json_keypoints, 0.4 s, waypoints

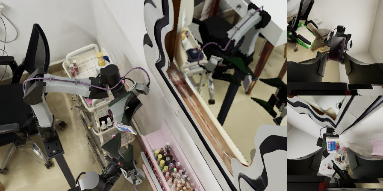R 260 -129 465, 86 45 23, 38 -29 -88, 81. L 291 -51 464, -4 -100 4, -41 5 91, 54. Camera 91 -630 1475, 26 53 -81, 90 -44 0
{"right": {"points": [156.9, -184.0, 438.1, 241.0, -114.8, 509.5, 279.7, -144.0, 420.8]}, "left": {"points": [295.6, 69.2, 459.8, 275.4, -48.8, 498.0, 305.9, -52.5, 430.3]}}

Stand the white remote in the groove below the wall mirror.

{"right": {"points": [157.0, -183.3, 444.8, 238.9, -115.9, 520.0, 280.4, -144.2, 433.4]}, "left": {"points": [293.5, 69.3, 463.1, 276.0, -49.3, 492.8, 300.9, -51.8, 440.0]}}
